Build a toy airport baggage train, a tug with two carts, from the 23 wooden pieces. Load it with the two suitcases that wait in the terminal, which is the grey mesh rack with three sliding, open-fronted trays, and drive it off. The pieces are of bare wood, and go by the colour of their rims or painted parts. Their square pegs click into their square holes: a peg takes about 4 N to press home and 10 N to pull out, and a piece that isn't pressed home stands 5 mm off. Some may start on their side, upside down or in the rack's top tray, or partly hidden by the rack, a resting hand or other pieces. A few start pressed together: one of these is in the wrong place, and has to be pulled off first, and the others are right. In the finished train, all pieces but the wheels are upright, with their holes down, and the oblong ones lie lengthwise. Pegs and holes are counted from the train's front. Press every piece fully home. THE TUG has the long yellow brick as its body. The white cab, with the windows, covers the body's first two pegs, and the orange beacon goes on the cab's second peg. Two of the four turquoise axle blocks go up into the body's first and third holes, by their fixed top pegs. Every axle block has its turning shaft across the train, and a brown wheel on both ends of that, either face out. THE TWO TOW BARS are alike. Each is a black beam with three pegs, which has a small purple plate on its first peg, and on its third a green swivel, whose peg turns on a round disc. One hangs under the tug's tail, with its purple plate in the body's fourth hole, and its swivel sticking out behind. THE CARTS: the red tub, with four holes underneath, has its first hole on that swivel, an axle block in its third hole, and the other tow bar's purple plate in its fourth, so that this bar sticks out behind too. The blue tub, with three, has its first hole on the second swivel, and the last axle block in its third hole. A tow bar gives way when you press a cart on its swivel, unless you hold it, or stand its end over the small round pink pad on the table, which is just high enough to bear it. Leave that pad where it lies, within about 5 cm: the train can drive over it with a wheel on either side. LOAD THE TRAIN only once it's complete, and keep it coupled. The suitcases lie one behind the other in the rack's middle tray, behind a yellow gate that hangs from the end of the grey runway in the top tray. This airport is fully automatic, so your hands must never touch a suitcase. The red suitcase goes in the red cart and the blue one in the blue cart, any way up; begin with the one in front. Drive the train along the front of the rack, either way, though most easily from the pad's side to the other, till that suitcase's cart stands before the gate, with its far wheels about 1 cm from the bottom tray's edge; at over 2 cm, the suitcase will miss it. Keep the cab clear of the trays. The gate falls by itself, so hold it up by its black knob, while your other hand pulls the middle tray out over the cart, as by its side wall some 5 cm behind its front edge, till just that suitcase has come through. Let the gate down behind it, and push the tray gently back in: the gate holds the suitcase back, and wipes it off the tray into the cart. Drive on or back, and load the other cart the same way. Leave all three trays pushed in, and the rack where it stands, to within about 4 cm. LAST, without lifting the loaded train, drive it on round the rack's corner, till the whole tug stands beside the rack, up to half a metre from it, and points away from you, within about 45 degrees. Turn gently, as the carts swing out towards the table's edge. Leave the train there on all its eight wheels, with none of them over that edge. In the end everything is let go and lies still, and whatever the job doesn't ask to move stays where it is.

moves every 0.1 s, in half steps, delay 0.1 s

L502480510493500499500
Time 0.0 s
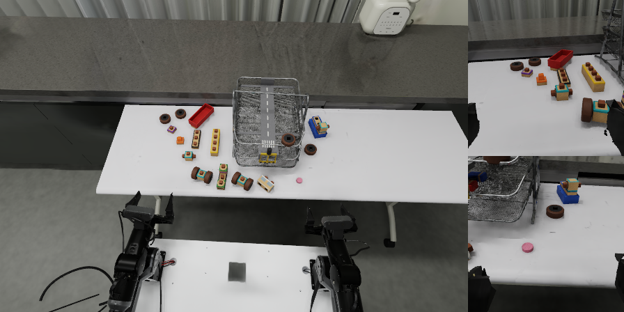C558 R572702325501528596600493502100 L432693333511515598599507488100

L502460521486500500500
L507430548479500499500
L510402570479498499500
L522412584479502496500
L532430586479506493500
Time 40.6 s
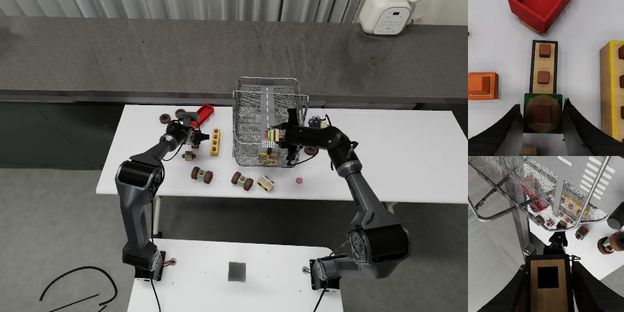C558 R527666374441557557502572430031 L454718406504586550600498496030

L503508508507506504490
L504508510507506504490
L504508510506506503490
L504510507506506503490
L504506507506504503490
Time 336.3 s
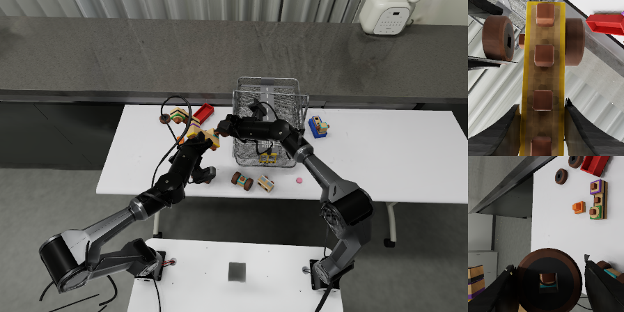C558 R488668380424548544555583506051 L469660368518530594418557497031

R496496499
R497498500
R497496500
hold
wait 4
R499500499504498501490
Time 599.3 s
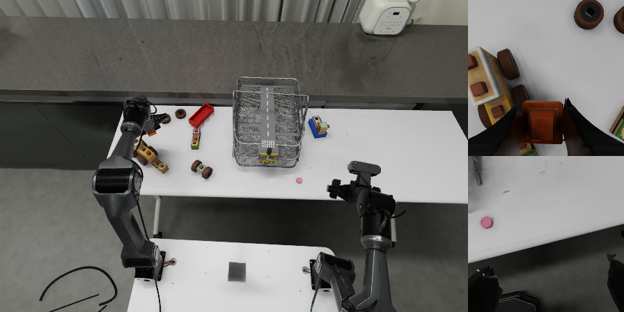C558 R587687332514583553597499476087 L414693399482591537587497549030

L432482458496456502490
L440510484496462502490
L448528506494468503490
L463532509494480503490
L469538512492486503490
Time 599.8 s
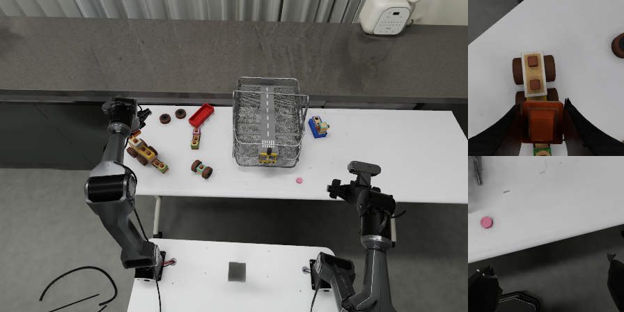C558 R587687332514583553597499476087 L404686393473590533571495571030

L472538512492488503490
L473538513493490504490
L475536512493490504490
L476534510493492504490
L476534513494492503490
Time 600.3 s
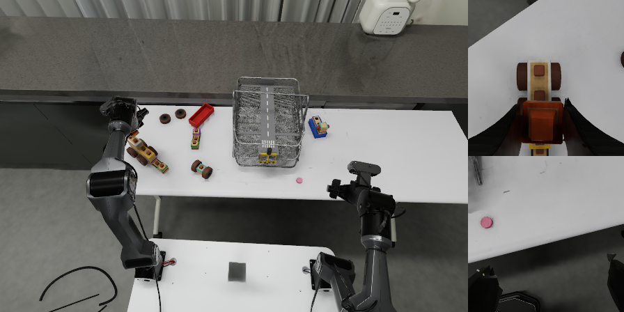C558 R587687332514583553597499476087 L400689395471591531565495576030

L476534513494492503490
L479530510494494503490
L483526509494498506490
L486522506494500506490
L487522507494500506490
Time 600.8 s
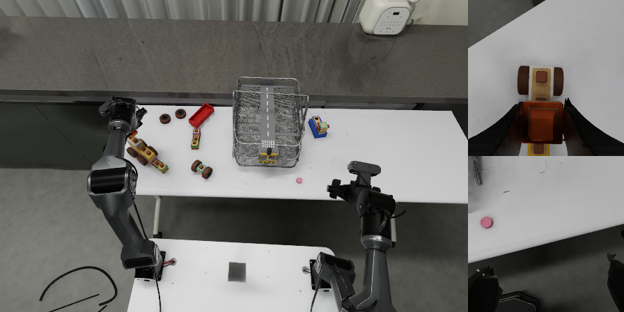C558 R587687332514583553597499476087 L399691396470591529562495579030

L489522506494500503490
L490522507494500503490
L489522506494500503490
L490522504494500503490
L490524504494500503490
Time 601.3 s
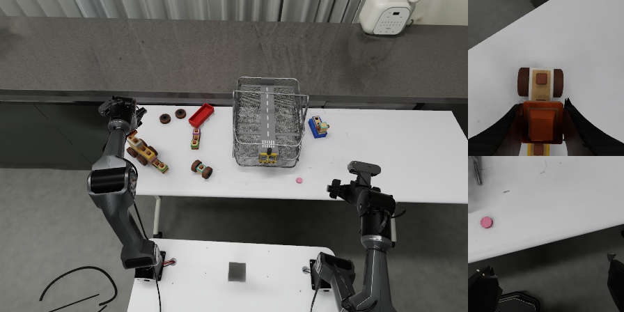C558 R587687332514583553597499476087 L398691396469591529562495579030

L490524504494500503490
L490524504494500503490
L490524504494500503490
L490524504494500503490
L492520503494500503490
L493512502
L496504502
hold
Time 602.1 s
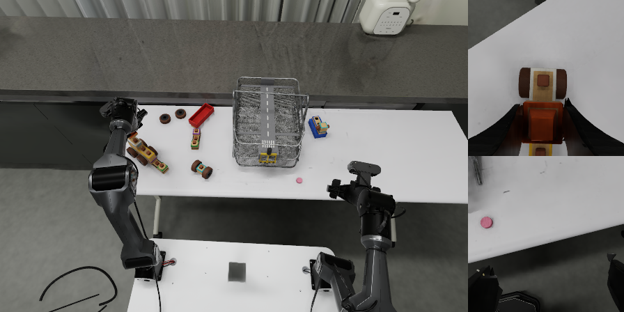C558 R587687332514583553597499476087 L397694397469591527562498579030

hold
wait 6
L501508499497502500490
L500516500494502497490
L497522500494502497490
L497524500493502496490
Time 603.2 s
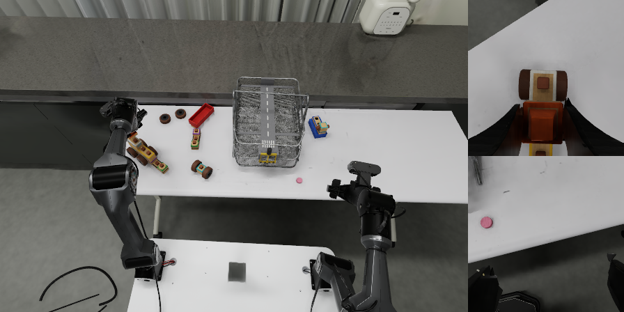C558 R587687332514583553597499476087 L397695397468591526562499579030

L501518499494502497490
L506516500
L507516498
L508516500
L508520500
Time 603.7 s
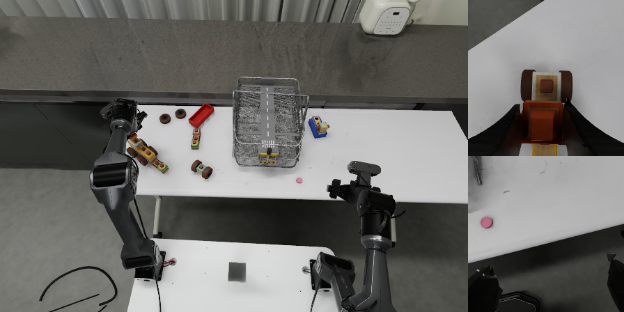C558 R587687332514583553597499476087 L396698397468592524562501578030

L507516501
L506512500
L506508500
L507506498
L507506498
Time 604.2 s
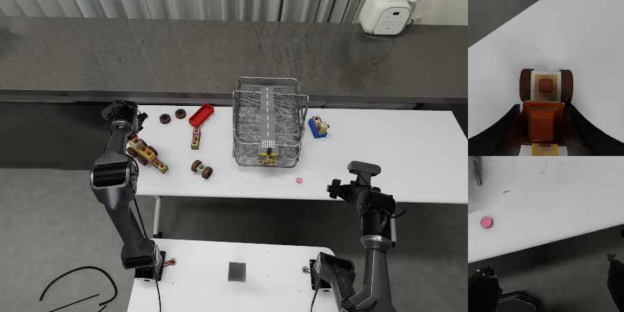C558 R587687332514583553597499476087 L396699397469592524563501578030

L507506498
L507504498
L506504500
L506502500
L506502500
L506502500
L506502500
L504502498
L504502498
L506502500
L506500500
L506500500
L506500500
L504500498
L504500498
hold
L504500501
L504500501
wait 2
L508496500
L511492500
L508494500
L508498500
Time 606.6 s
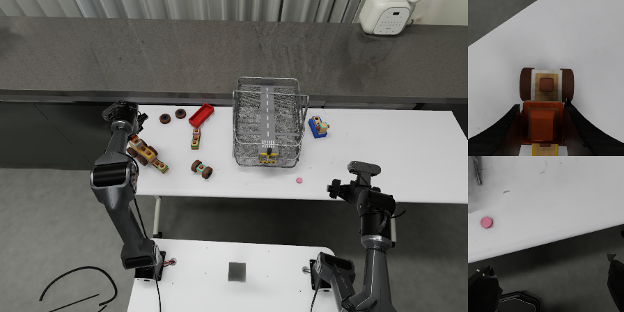C558 R587687332514583553597499476087 L396700397469592523562501578030

L508498500
L508500500
L508500500
L508500500
L506500500
L506500500
L506500500
L506500500
L506500500
L504500498
hold
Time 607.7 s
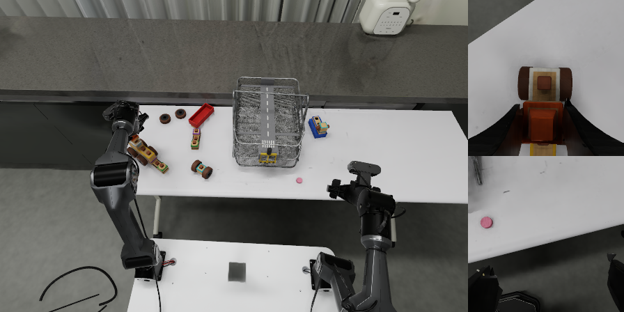C558 R587687332514583553597499476087 L397700397469592524562501578030

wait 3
L501502499
L497504497
L496504499
L497502500
L497502500
L496502499
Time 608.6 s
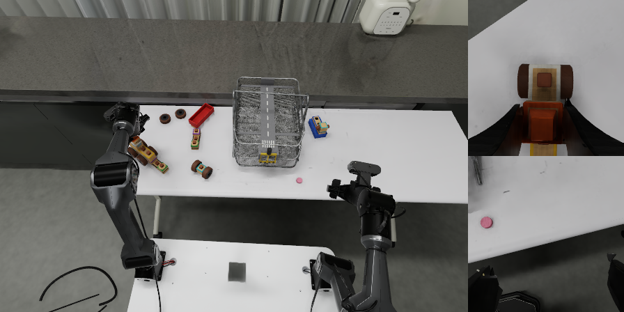C558 R587687332514583553597499476087 L397702397470592523563501578030

L496500499
L496500502
L496500502
L494500500
L496500499
L496500499
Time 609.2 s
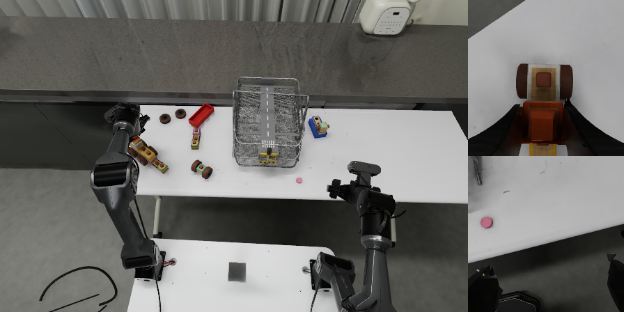C558 R587687332514583553597499476087 L397702397470592524563501578030

L496500499
L496500499
L496500499
L496500499
L496500499
L496500499
L496500499
L496500499
L496500499
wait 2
L497498500
L496498499
L494498500
L496498502
L497500500
L499500499
L500500500
L503502500
hold
L501502501
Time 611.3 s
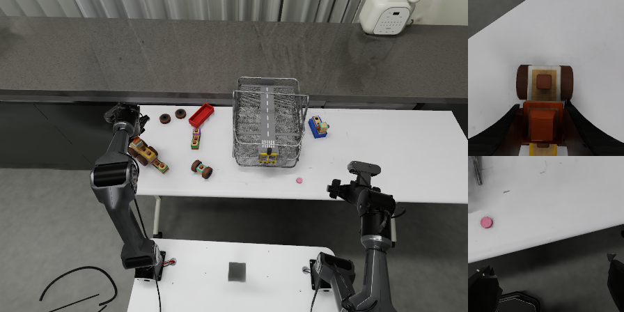C558 R587687332514583553597499476087 L397703397470592524562500578031

L499502501
L499504501
hold
hold
hold
hold
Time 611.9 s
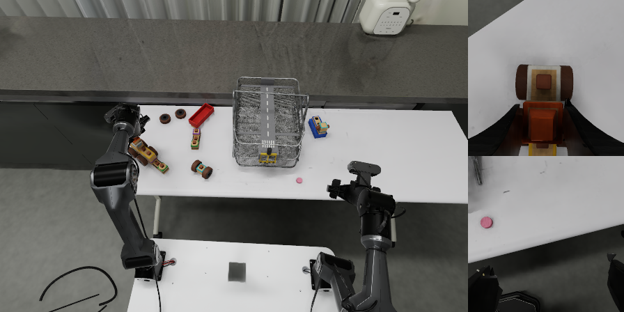C558 R587687332514583553597499476087 L397703397470592524562500578031

L500502500
L501504499
L500508500
L500508500
L505526491491500497490
L508548483484500493490
L509560476480498492490
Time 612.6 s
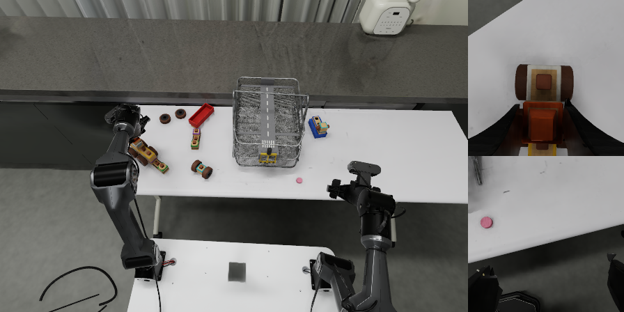C558 R587687332514583553597499476087 L397704397470592524562500578031

L513570469476498491490
L515570467473498491490
L515570464467498491490
L513570466472498495490
L515568464477498498490
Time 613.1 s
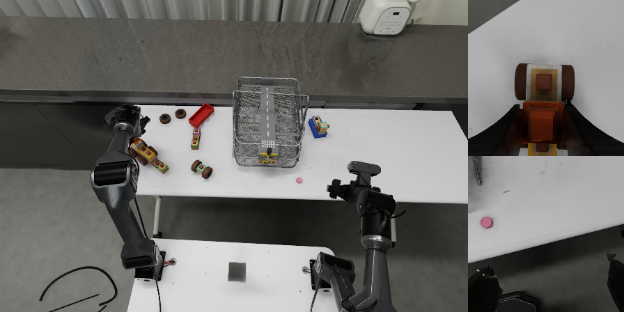C558 R587687332514584553597499476087 L397705397470593523562501579031

L512570464480498495490
L512570462483496489490
L512570464476498485490
L512570464471498484490
L512544476479498491490
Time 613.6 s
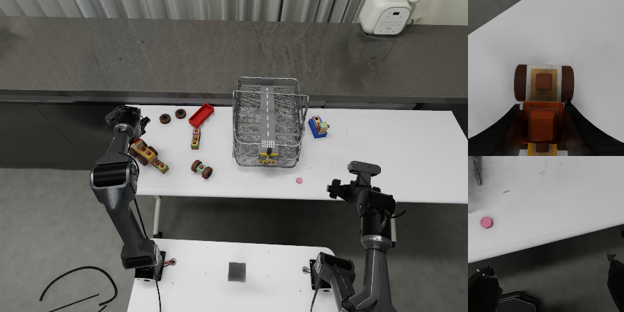C558 R587687332514584553597499476087 L397705397470592525562499578031

L510520490490500499490
L507508496496500502490
L503496500499500501490
hold
L503500497
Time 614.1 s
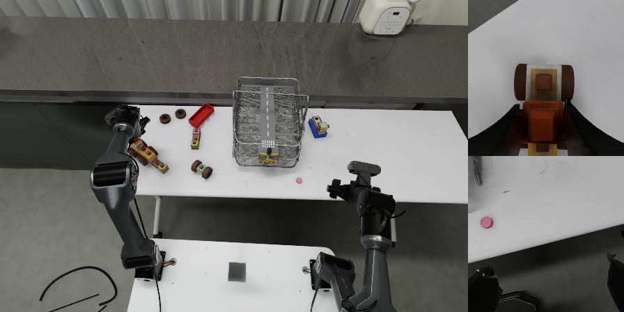C558 R587687332514584553597499476087 L397705397470592524562500578031

L503500497
L504500498
L504500498
hold
hold
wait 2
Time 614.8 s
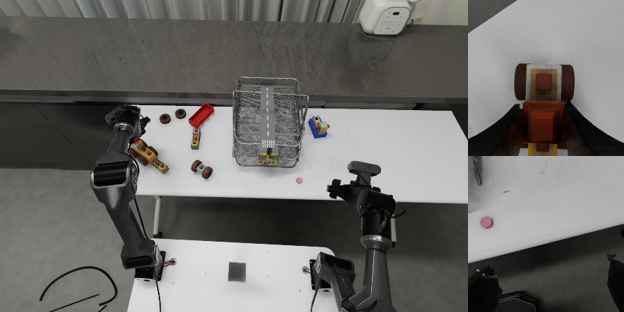C558 R587687332514584553597499476087 L397705397470593523562500578031

hold
hold
hold
hold
L499500499500500500514
L499500499500500500514
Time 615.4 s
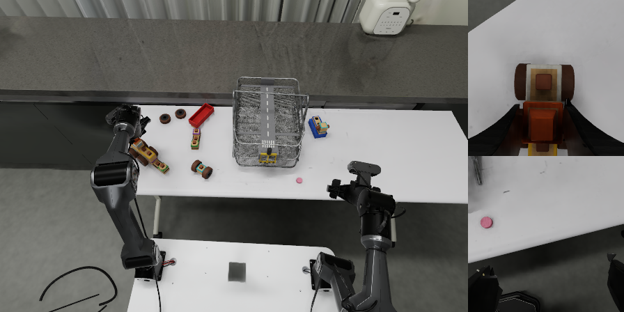C558 R587687332514584553597499476087 L397705397470593523562500578032

L500500500500500500509
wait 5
L503488497
L506474494
L512458490
L517442485
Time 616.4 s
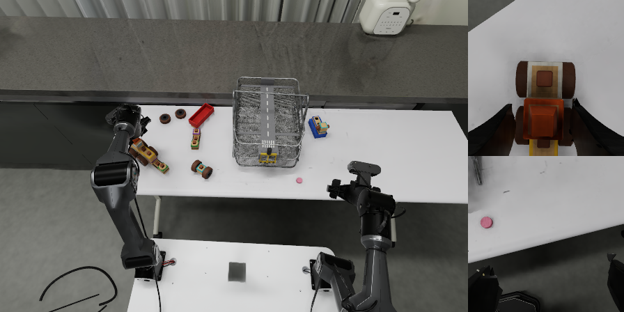C558 R587687332514584553597499476087 L398704396470593521562502579043

L522430482506506500500
L526424481507510498500
L537420469508522497500
L547418462508532494500
L553420453511540494531
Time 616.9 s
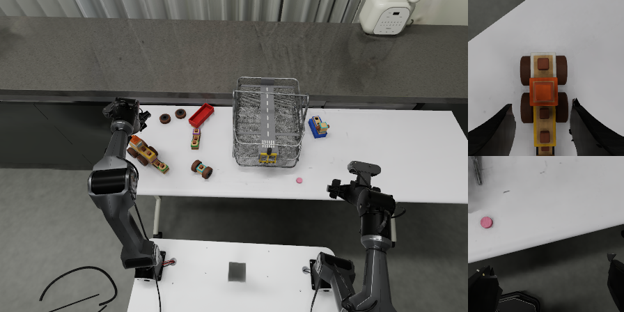C558 R587687332514584553597499476087 L402690393472592527567499574043

L555426451511544494531
L554444466511546497517
L555460483511546497500
L556492520506548497500
L555518552504548496500
